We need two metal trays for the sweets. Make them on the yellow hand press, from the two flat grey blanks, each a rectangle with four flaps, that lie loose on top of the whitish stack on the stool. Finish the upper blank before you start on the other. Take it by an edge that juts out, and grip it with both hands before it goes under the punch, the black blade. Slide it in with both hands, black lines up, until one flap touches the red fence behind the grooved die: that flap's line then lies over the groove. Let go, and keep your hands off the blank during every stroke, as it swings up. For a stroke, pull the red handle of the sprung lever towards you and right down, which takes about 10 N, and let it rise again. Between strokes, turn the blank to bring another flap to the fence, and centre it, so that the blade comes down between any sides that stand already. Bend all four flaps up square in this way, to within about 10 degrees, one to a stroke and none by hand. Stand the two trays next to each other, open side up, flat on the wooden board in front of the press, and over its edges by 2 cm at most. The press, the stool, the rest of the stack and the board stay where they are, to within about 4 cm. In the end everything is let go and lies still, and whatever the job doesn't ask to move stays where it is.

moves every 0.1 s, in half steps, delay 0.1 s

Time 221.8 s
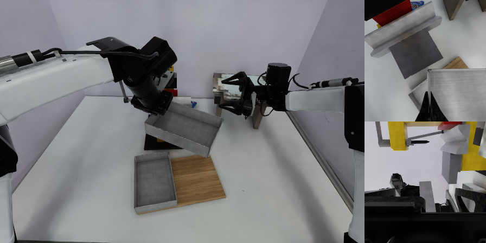C541 R534589381400501500501600499095 L479593363520586548591502459002

L662582485499596491499
L664588479501596487499
L662592470502594486499
L659596462501592481499
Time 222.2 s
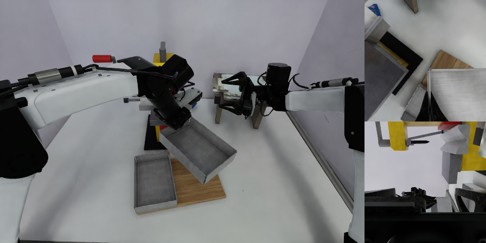C541 R534589381400501500501600499095 L499607361536588532563502423002

L639598462501580481499
L623600471501570481499
L587594495501550483499
L561590514499534482499
